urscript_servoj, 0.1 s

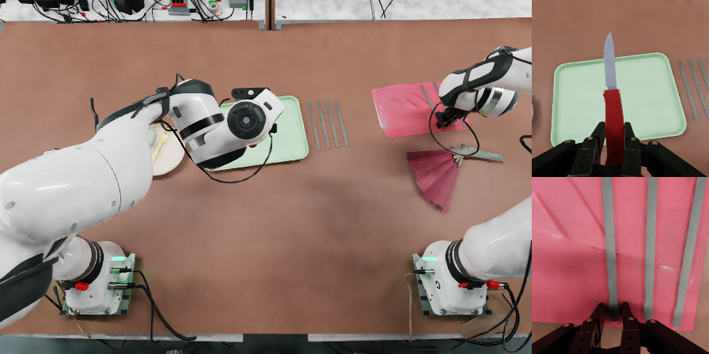R joints 1 24 -10 -135 12 158 -33, 496 -624 16, 0 -1 -100, 24 -97 1, 25. L joints -134 22 76 -130 5 148 -66, 361 56 217, 46 1 -89, 1 -100 -1, 27. Camera -97 12 1028, 36 1 -93, 0 -100 -1
servoj([0.0096, 0.4183, -0.1831, -2.3544, 0.2021, 2.7568, -0.5793]) # right
rq_move(185) # right
servoj([-2.3418, 0.3853, 1.3239, -2.2637, 0.0809, 2.5875, -1.1572]) # left
rq_move(178) # left

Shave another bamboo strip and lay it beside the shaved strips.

servoj([0.0101, 0.4223, -0.1831, -2.3529, 0.2027, 2.7611, -0.5691]) # right
rq_move(255) # left
